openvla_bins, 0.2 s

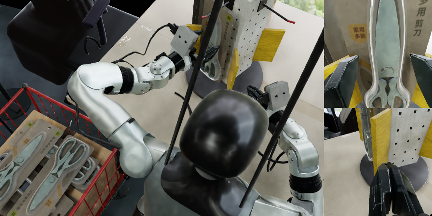R 227 -47 846, -41 -67 61, 91 -35 23, 0. L 118 -174 851, 76 -54 36, 65 66 -37, 59. Camera 870, 0 -52 -86

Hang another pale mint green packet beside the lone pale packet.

128 128 128 128 128 128 0 127 129 128 128 128 129 186
